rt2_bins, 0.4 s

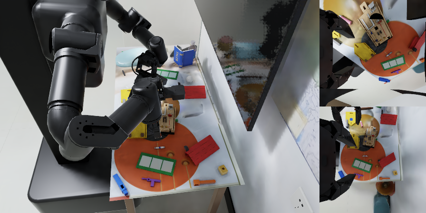R 246 -238 235, 11 9 -99, 0 -100 -9, 108. L 168 6 122, -26 -31 -92, -66 -64 40, 108. Camera 194 -895 1032, 7 70 -71, 100 -9 0

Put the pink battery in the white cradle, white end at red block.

0 128 128 128 128 128 128 0 123 145 106 157 118 78 0
